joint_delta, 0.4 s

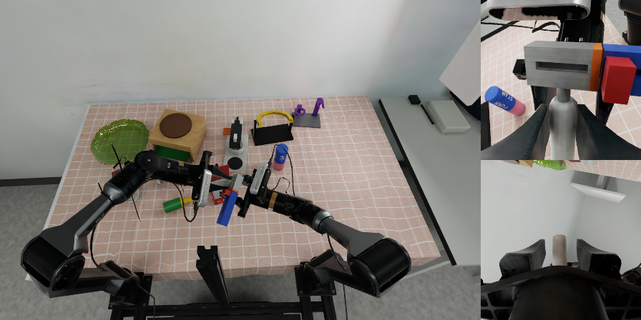R joints 26 70 -23 -52 -53 21, 216 -28 250, 42 91 -7, -89 39 -24, 43. L joints -32 79 -67 -58 56 105, 204 -26 292, 3 -84 -55, -90 22 -38, 21. Camera -158 -44 950, 55 -3 -83, -6 -100 0

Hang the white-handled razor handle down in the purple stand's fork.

R513505490517514482501 L500500500501500500488
